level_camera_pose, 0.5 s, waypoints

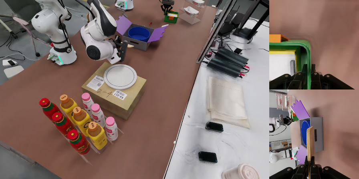R -60 610 820, 32 47 82, -18 88 -44, 7. L 386 778 1637, 0 100 0, -98 0 19, 8. Camera 841, 5 80 59, 100 -6 0
R485653455532547582482588456007 L597695659500600500402500519008

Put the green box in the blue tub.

R485653455532547582482588456000 L596688659500600500402500519000
